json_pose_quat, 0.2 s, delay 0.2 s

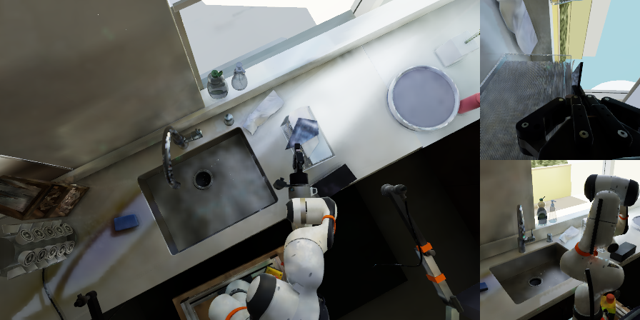R 483 -496 177, 90 -42 -5, 5 -1 100, 4. Camera 384 -181 1332, 13 -6 -99, -44 -90 0
{"arm": {"position": [0.483, -0.496, 0.177], "rotation": [0.584, 0.610, 0.391, 0.367], "gripper": 0.004}}

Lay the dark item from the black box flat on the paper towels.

{"arm": {"position": [0.481, -0.494, 0.177], "rotation": [0.583, 0.610, 0.390, 0.367], "gripper": 0.029}}
